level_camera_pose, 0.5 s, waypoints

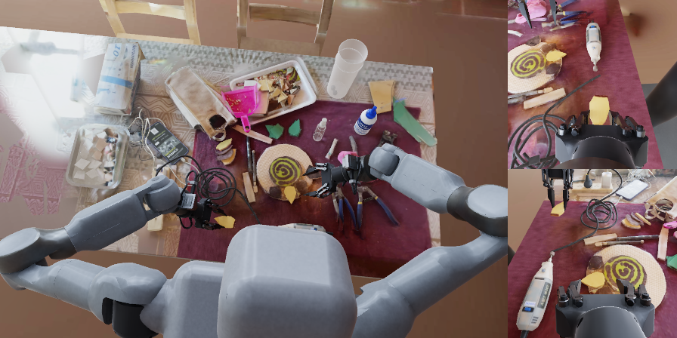R 190 1282 367, -63 78 -1, -1 0 100, 67. L -77 1307 251, 57 82 -8, -16 1 -99, 38. Camera 1380, 2 95 31, 100 -2 0
R547821342437578499499500600067 L481827313557582492484501401038

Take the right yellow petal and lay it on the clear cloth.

R556833346437577496494500600069 L478840310557582492487500401000
